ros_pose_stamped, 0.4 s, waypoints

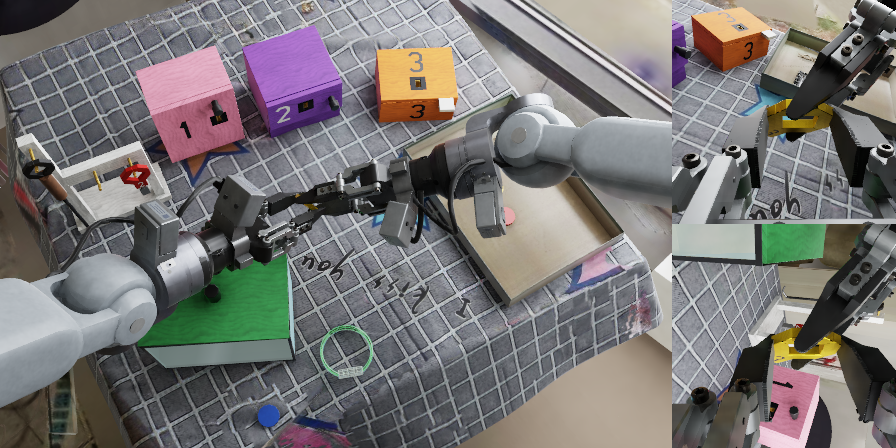R 491 36 182, 9 93 -37, 1 37 93, 40. L 492 37 183, 44 -80 -40, -79 -56 25, 40. Camera 109 68 987, 40 -7 -92, -17 -99 0
right_pose: {position: {x: 0.4911, y: 0.0359, z: 0.1816}, orientation: {x: 0.027, y: 0.826, z: 0.562, w: 0.034}}
right_gripper: {position: 0.0396}
left_pose: {position: {x: 0.4921, y: 0.0372, z: 0.1825}, orientation: {x: 0.772, y: -0.320, z: 0.429, w: 0.343}}
left_gripper: {position: 0.0397}

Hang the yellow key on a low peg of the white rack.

right_pose: {position: {x: 0.4911, y: 0.0358, z: 0.1816}, orientation: {x: 0.027, y: 0.826, z: 0.562, w: 0.033}}
right_gripper: {position: 0.0564}
left_pose: {position: {x: 0.4921, y: 0.0371, z: 0.1824}, orientation: {x: 0.772, y: -0.320, z: 0.430, w: 0.342}}
left_gripper: {position: 0.0305}
